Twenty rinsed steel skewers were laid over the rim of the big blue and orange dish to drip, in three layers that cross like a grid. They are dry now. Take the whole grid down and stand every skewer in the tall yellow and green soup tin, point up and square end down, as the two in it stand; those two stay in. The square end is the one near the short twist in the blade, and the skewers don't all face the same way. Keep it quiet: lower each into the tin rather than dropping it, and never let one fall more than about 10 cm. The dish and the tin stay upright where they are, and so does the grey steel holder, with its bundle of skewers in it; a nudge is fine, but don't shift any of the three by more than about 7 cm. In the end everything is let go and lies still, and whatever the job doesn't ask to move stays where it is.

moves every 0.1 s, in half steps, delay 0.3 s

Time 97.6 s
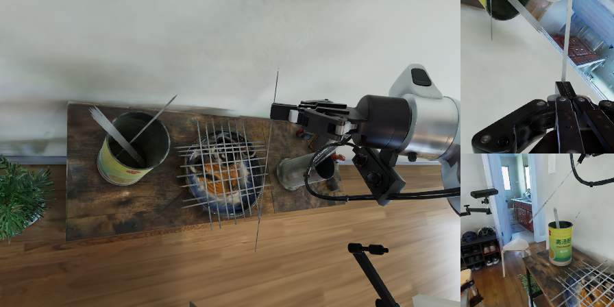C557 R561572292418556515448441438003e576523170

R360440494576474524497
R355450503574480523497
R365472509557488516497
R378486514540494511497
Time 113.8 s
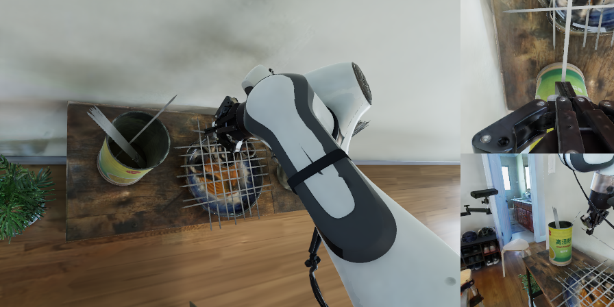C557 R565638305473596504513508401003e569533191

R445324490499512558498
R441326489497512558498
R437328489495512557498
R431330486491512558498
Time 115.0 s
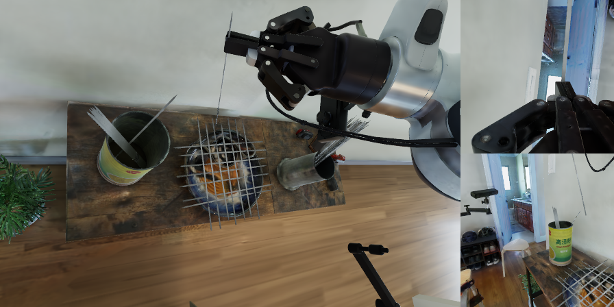C557 R531554301408535517485509401003e572523173

R443524484490504508498
R475522490491506505498
R495514493494506502498
R503506497496504501498
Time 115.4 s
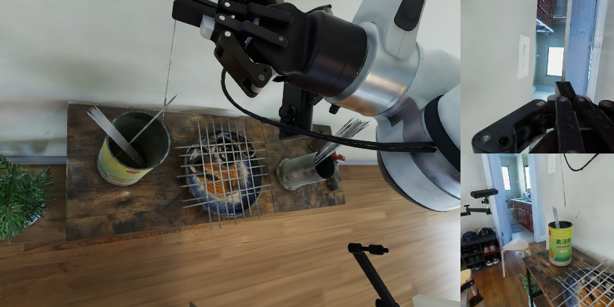C557 R515548298403521515485503401003e570522169

R505504496
R504502499
R504504499
R504504499
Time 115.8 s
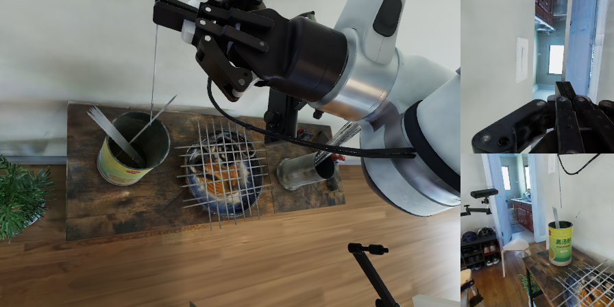C557 R512550297403521516484501401003e569522168

R504502499
hold
hold
hold
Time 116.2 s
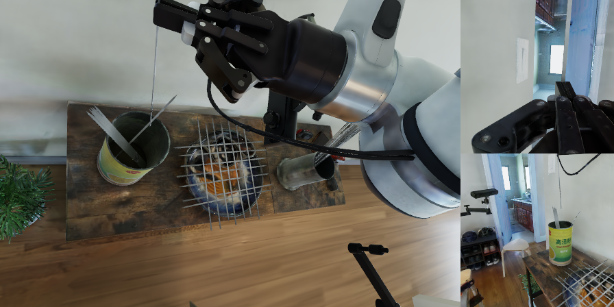C557 R512551297403521516484501401003e569522168

hold
hold
hold
R500510500
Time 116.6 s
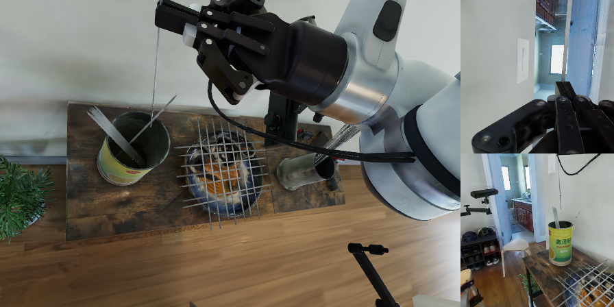C557 R513551297404520517483501401003e569521167

R502522499
R504552501
R508580499
R511612500
R511634502
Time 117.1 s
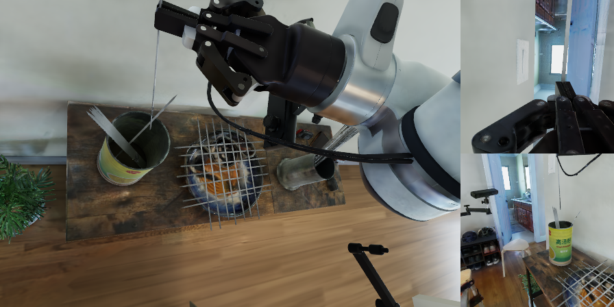C557 R513551296404520517483500401003e569521167

R513646506
R513650506
R513650508507498502498
R515648507507498502498
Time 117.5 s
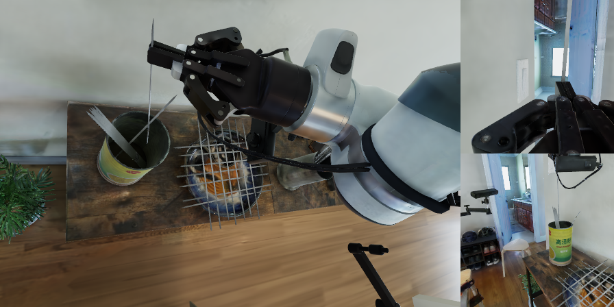C557 R515567295404521517482497402003e569522169

R515644507507498502498
R513642508507498502498
R512630509506498500498
R510618509506498500498
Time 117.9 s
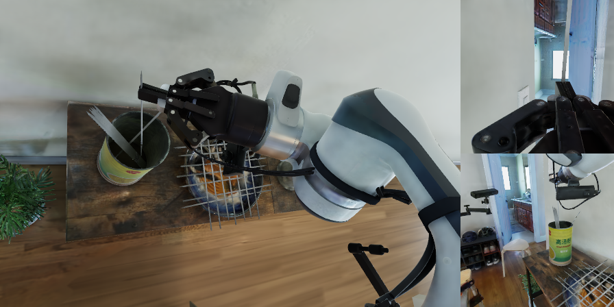C557 R517589295404521517482497402003e570524176

R508596510507498502498
R508580510509498501498
R506556511509498501498
R503540509509498501498
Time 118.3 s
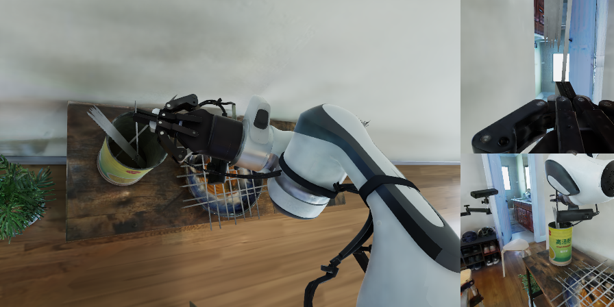C557 R518607294404521517482496402003e571528183

R501522510509498501498
R501512510506498500498
R501506510506498500498
R501504510506498500498
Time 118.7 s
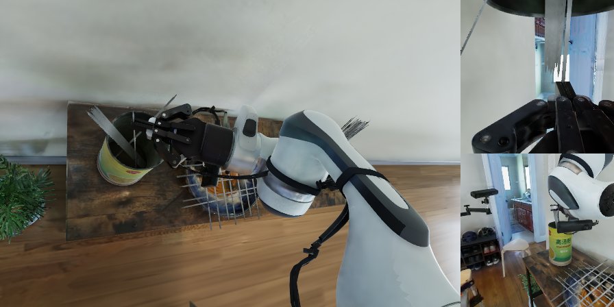C557 R519617294404521517482497402003e572531188

R501504510506498500498
R501504510506498500498
R499504509506498500498
R499504509
R499504509
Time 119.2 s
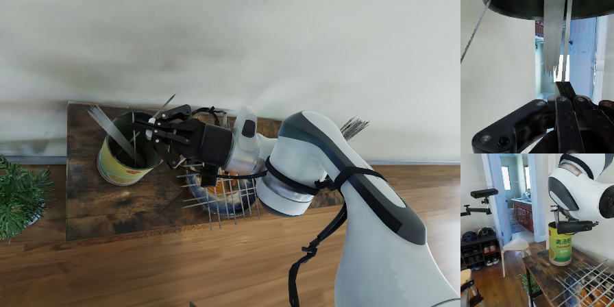C557 R519618294404521517482497402003e572531189

R498502507
hold
hold
R497496497
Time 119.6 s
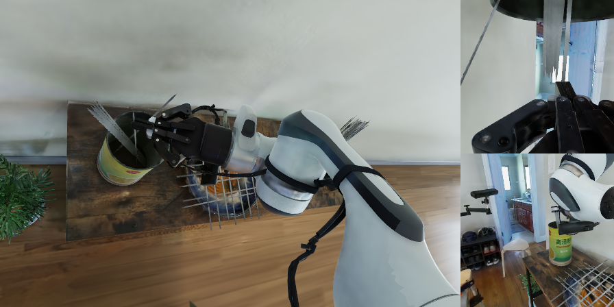C557 R520618295404521517482500402003e572532190

R499496496
R499496496
R499496496
R499496496
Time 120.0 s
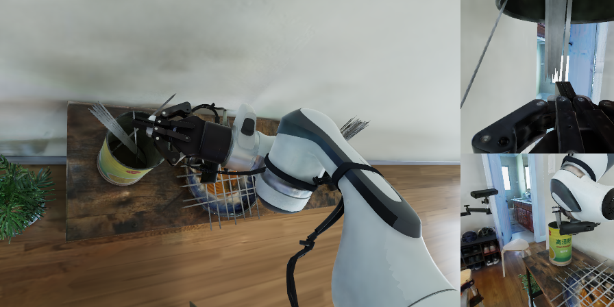C557 R520618296404521517482500402003e573532190

R501496496
R501498496
R501498497
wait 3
R499500498500500500516
R499500498500500500516
R501500497500500500515
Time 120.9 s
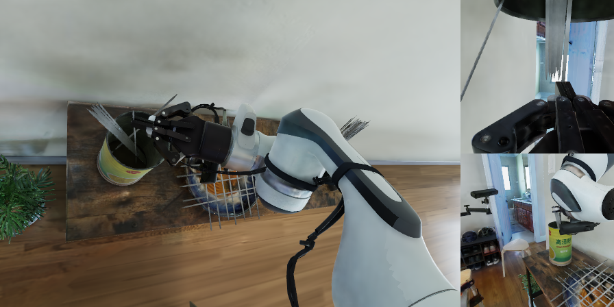C557 R520618296404520517483500402003e573532190

R501500497500500500506
hold
hold
hold
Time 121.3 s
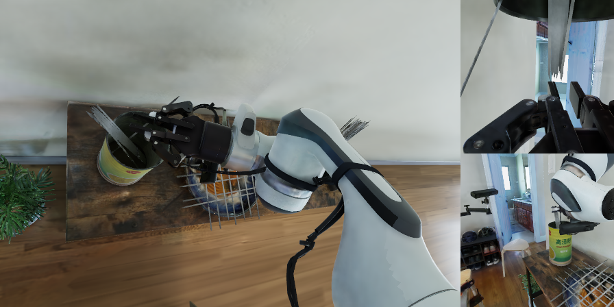C557 R519618296404520517483500402019e573532190

hold
hold
hold
hold
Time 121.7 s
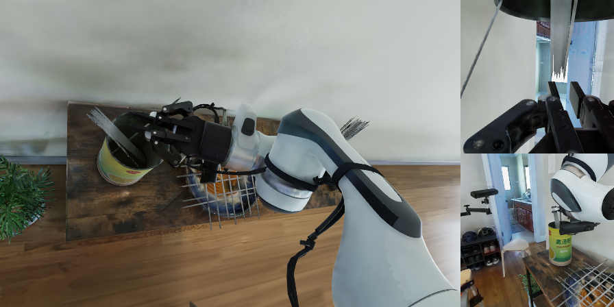C557 R520618296404520517483500402019e573532190

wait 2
R509498488
R518496479
R550494457494502494500
R580494438486502486500
R604504435471508472500
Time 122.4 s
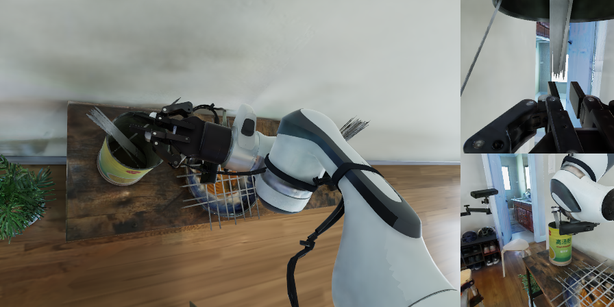C557 R520618295403520517483499402019e573532190

R613510441454514461500
R611524465445522452500
R605538486443528446500
R596552508442532444500
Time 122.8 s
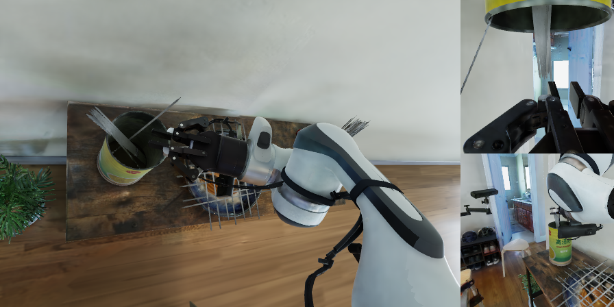C557 R528619290405525517482496402019e574529186

R592564525445536445500
R585572542446540445500
R580576559450542443500
R574578571455546444500
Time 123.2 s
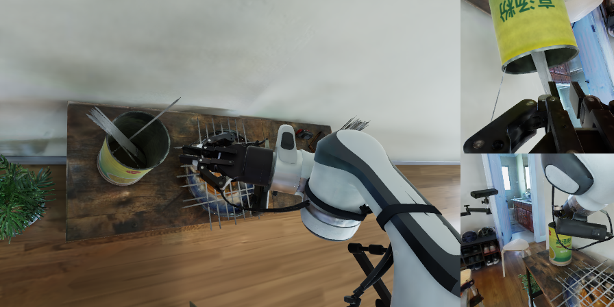C557 R545624286415551517468477408019e574525178

R572582583457548443500
R567588589461550444500
R565592594463554443500
R561594599469556443500
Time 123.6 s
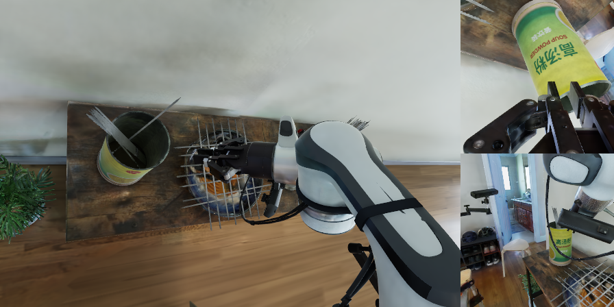C557 R558635290439577515440467427019e573526179

R558596603473558442500
R551596603479556442500
R547596604484556442500
R540596600492544454500
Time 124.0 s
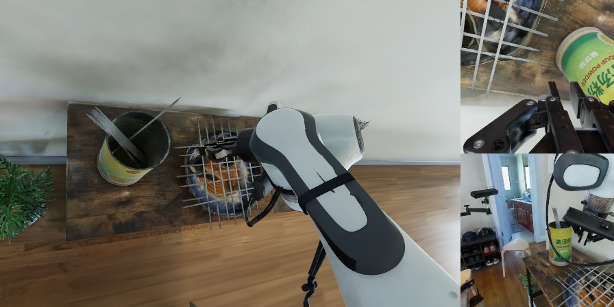C557 R567648298465593510417474451019e570531188

R532594597496532465500
R524576581500518477500
R521558567502510482500
R515538554504506486500
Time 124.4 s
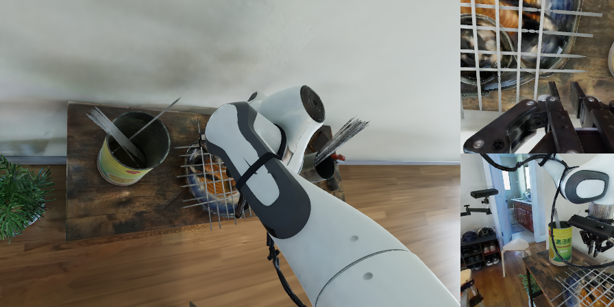C557 R573661307489599506404491474019e564539200

R509524543505504490500
R507514538505504490500
R505510532506504492500
R504506530504504492500
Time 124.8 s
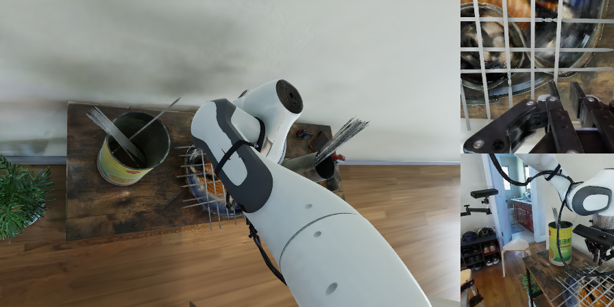C557 R575671312495600504402496479019e562546207

R504504528504504492500
R504504528504504492500
R504504528504504492500
R504504528504502492500
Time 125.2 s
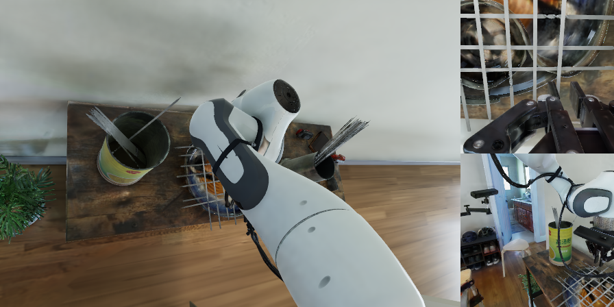C557 R575672313495600505402496479019e562548208

R502504525504502492500
R502504516502500495500
R499504509
hold
hold
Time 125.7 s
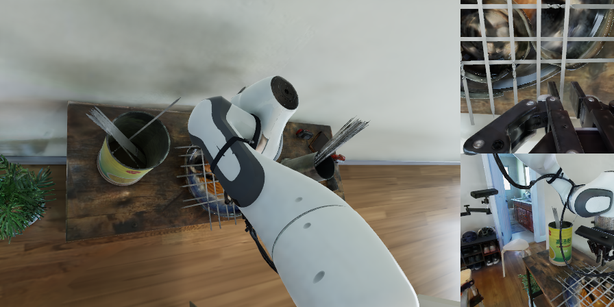C557 R576672316497600506402499480019e561549209

R501496497
R501496497
R501496496
R499498496
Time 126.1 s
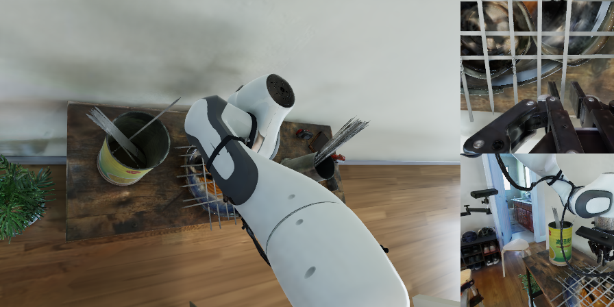C557 R576673317499600507402500480019e561550210

R499498496
R499498496
R499498496
R499498496
R499498496
R499498496
R499498496
R499498496
R499498496
R499498496
R499498496
R497504492
R495510487
R495514487
R495516491
R497514497
R498510501
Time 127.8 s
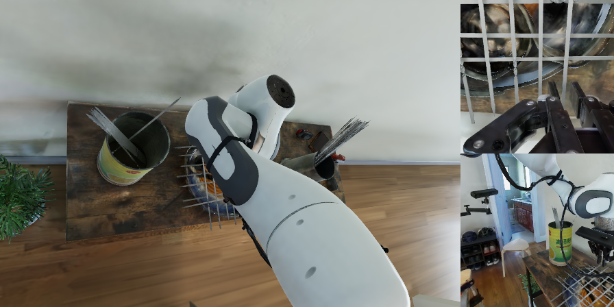C557 R576673316499600506402500480019e561550210

R499508503
R499506503
R497506503
R499506503
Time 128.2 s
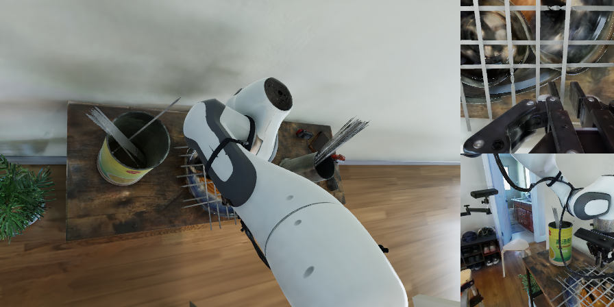C557 R575674315499600505402500480019e561550210

R499504503
R501504502
hold
hold
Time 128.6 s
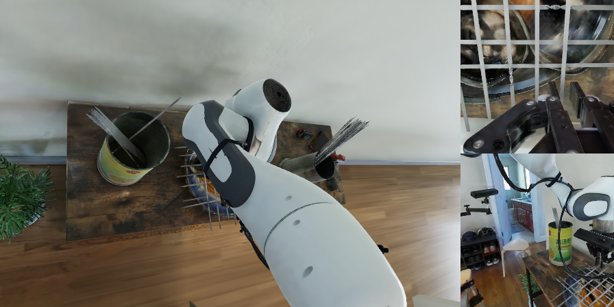C557 R575675315499600506402500480019e561550210

R501502502502498499481
R499502503502498499481
R498502501500500500484
R498500501500500500493
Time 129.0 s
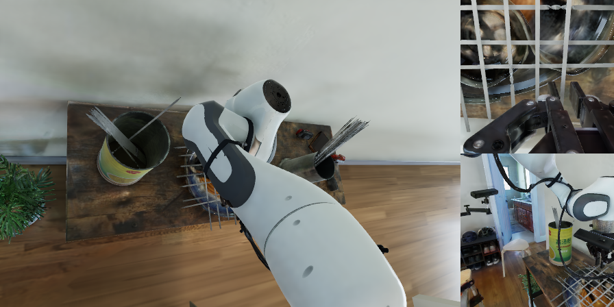C557 R575675315499600507402500480018e561550210

hold
hold
hold
hold
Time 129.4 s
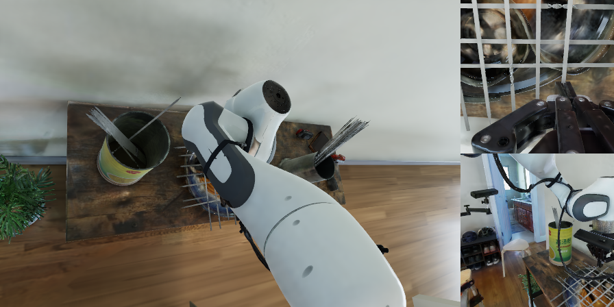C557 R575675315499600507402500480004e561550209

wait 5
R498490501
R498478501
R495444498501498502497
R492412494
R482366485503486514497
R475334473502476525497
R468312463506462536497
R464304453512454545497
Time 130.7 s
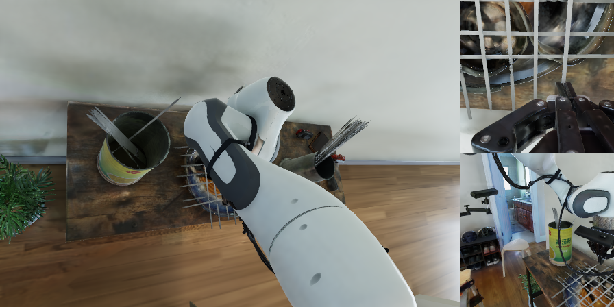C557 R574670317498600509402500479003e561547207

R458304447515450550497
R452310443520450550497
R446316443524450551497
R440320445528450549497
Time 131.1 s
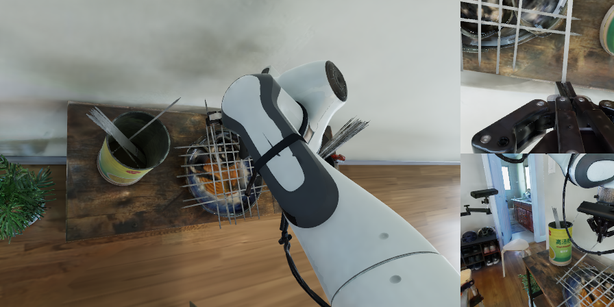C557 R569644315479597511409485462003e566537198

R436324446532452548497
R437324448534452547497
R434324451538456548497
R433324456542458547497
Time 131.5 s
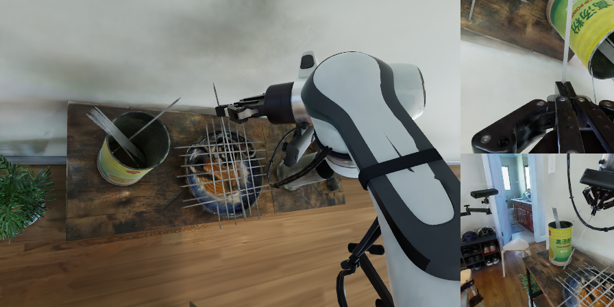C557 R561615310451586515428470438003e571529186

R428326460544462546497
R425328461546464545497
R415332462548466547497
R409338464550468546497
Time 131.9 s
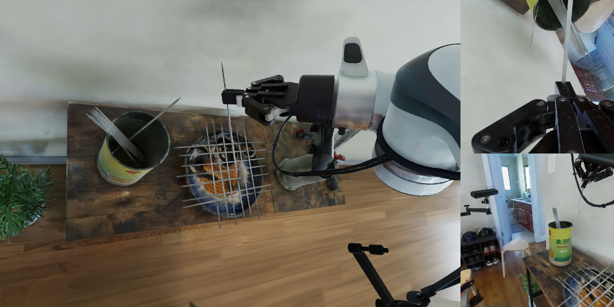C557 R550589304428567517452469418003e573525177

R396354469550474544497
R386370472549478542497
R384418479539484531497
R386460485527488522497
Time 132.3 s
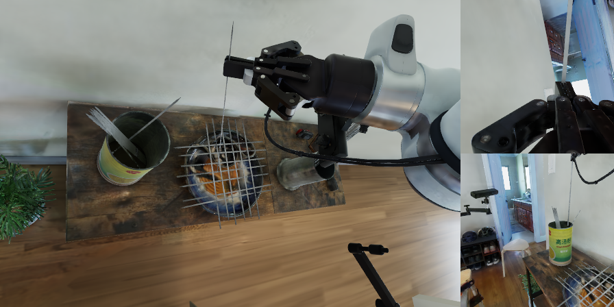C557 R536563300411543518473483405003e572523172

R414496492515494512497
R442514499508498506497
R473514501
R494508500
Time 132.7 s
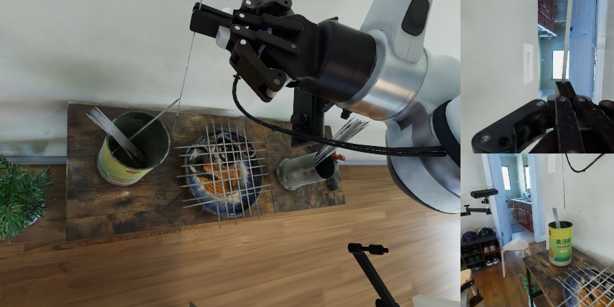C557 R519550298404524516483498401003e570522169

R503504501
hold
hold
hold
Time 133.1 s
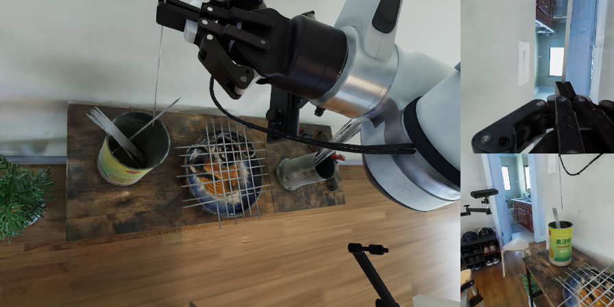C557 R513551298404522515484500401003e569522170

hold
hold
hold
hold
hold
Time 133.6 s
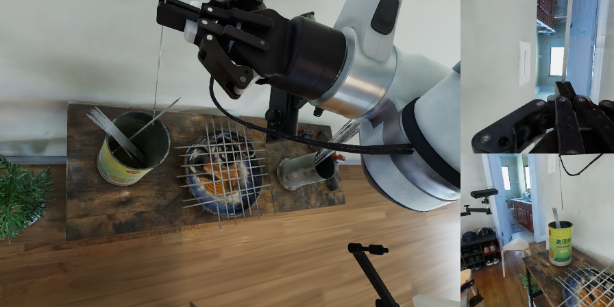C557 R513552298404522516484500401003e569522170

hold
R503508497
R503520497
R505550496
R508576497
R510608499
R513628500
R513640502
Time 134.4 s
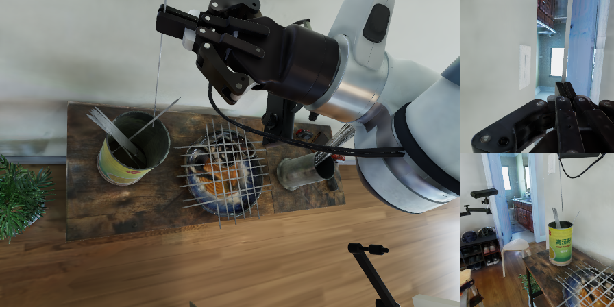C557 R514555298404522516483500401003e569522170

R512644504
R513644506
R511642507
R511638507
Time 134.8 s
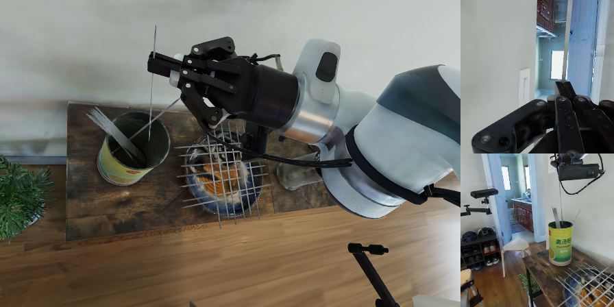C557 R516574297404522517483500401003e570523172

R511636507
R510624509
R510614509
R508594510
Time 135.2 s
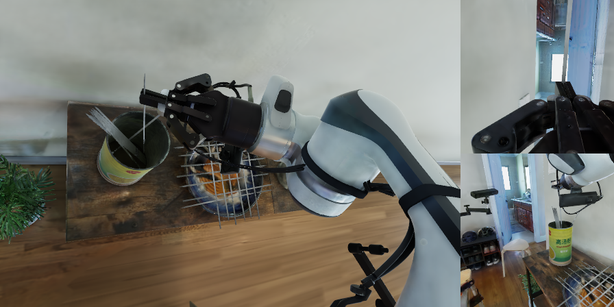C557 R518595296404522517483500401003e571526179

R506576511
R501554510
R500536511
R500518511
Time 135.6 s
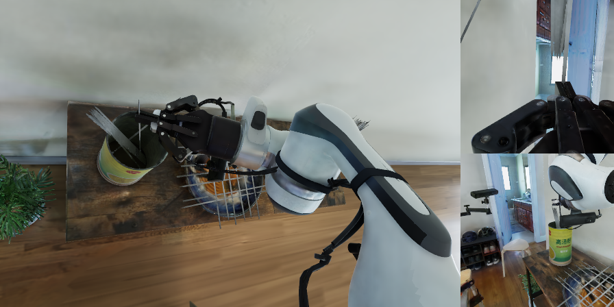C557 R520612296404522517483500402003e572530187

R498508511
R498502511
R498502511
R498502511
